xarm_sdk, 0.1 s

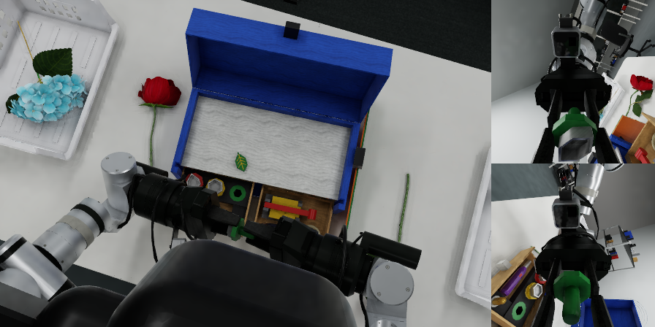R 211 -8 225, 4 97 -24, 37 21 90, 37. L 214 27 215, -4 -97 24, -37 -21 -91, 39. Camera 168 -9 1071, 19 6 -98, 30 -95 0
right.set_servo_cartesian([211.0, -7.7, 225.2, 104.9, -20.6, 172.5])
right.set_gripper_position(347)
left.set_servo_cartesian([214.3, 27.2, 214.7, -75.1, -20.4, 172.1])
left.set_gripper_position(364)

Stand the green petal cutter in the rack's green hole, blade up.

right.set_servo_cartesian([210.6, -15.8, 226.9, 104.9, -20.6, 172.5])
right.set_gripper_position(357)
left.set_servo_cartesian([214.3, 27.4, 214.6, -75.1, -20.4, 172.2])
left.set_gripper_position(0)
